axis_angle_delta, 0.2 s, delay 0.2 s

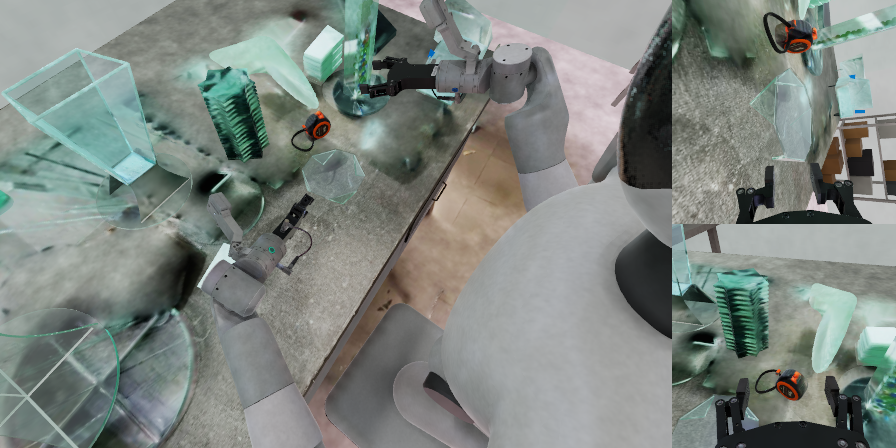R 458 -323 245, 93 25 -29, 26 -96 2, 71. L 437 -58 87, 23 -89 -40, -15 -44 89, 34. Camera 148 207 711, 30 -39 -87, -79 -61 0

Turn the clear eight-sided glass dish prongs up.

left position: 0.2 -2.2 -1.8; rotation: -0.65 0.75 0.15 8.3; gripper: 3.3
